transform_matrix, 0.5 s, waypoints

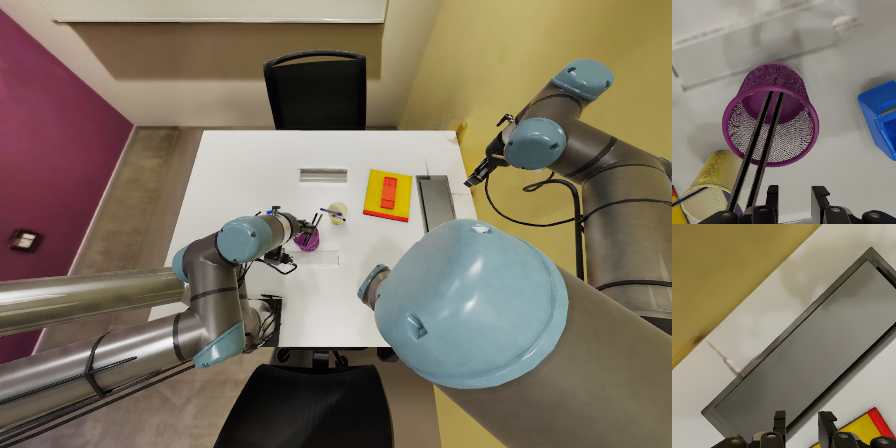R 419 -434 216, 0 0 -100, -72 69 0, 26. L 302 102 162, 45 -12 -88, 27 96 1, 26. Camera 71 -14 764, 35 0 -94, 0 -100 0
right matrix: -0.692 -0.722 0.000 0.419 -0.722 0.692 -0.004 -0.434 0.003 -0.003 -1.000 0.216; gripper: 0.026
left matrix: -0.850 0.273 0.451 0.302 0.244 0.962 -0.123 0.102 -0.467 0.005 -0.884 0.162; gripper: 0.026

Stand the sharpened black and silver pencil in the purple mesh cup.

right matrix: -0.690 -0.724 0.002 0.420 -0.724 0.690 0.000 -0.434 -0.001 -0.001 -1.000 0.216
left matrix: -0.851 0.271 0.450 0.301 0.238 0.963 -0.129 0.102 -0.468 -0.002 -0.884 0.171
